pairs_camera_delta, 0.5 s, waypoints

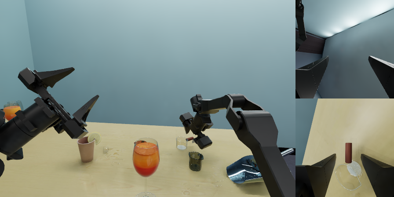R 217 196 812, -9 68 73, 41 69 -59, 51. L -156 -33 379, 71 -64 29, -68 -73 5, 86. Camera 413, 0 -98 -20

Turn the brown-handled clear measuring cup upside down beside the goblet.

R: position x=-1 y=+13 z=+13 rotation rx=+0.0 ry=+0.2 rz=+0.0 grip=+1 | L: position x=+0 y=+0 z=+0 rotation rx=-0.1 ry=+0.0 rz=+0.1 grip=+1
